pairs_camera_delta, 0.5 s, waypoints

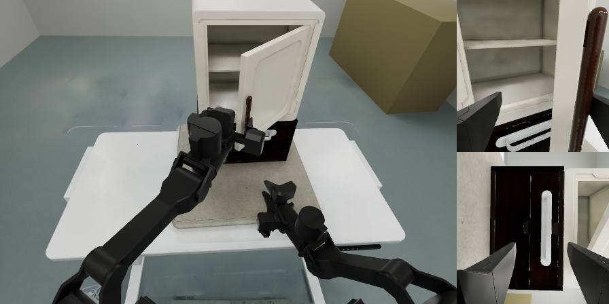R 115 112 738, -44 -62 65, 1 -72 -69, 48. L 18 -88 628, 36 -66 66, 93 27 -23, 77. Camera 778, 3 -70 -71

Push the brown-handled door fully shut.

R: position x=-2 y=-11 z=+8 rotation rx=+0.3 ry=-0.1 rz=-0.4 grip=+2 | L: position x=-25 y=-15 z=+13 rotation rx=+0.0 ry=-1.8 rz=-1.7 grip=+1
